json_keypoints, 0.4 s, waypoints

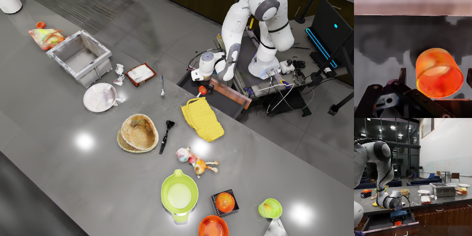R 416 30 -99, -1 0 -100, -63 78 0, 84. Camera 809 853 1235, -11 -44 -89, -96 26 -2
{"arm": {"points": [417.0, 30.3, 21.1, 448.8, -10.3, -99.0, 383.7, 70.8, -98.7]}}

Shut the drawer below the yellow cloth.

{"arm": {"points": [406.8, 19.4, 107.1, 437.6, -20.1, -12.9, 375.1, 57.9, -12.9]}}
